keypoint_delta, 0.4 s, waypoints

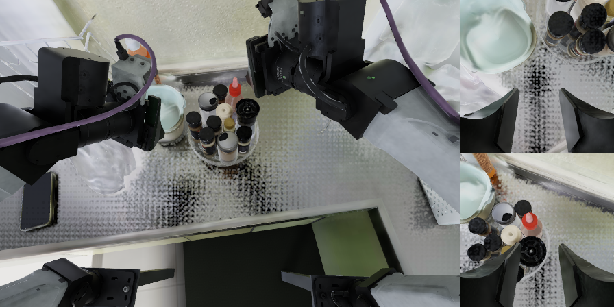R 60 361 351, -45 46 77, 87 1 50, 45. L -171 427 259, 31 71 64, 90 -1 -44, 49. Camera 618, 0 91 42, 100 0 0

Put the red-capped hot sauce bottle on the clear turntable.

R532494473512524495524524492 L500500500496500502504500498
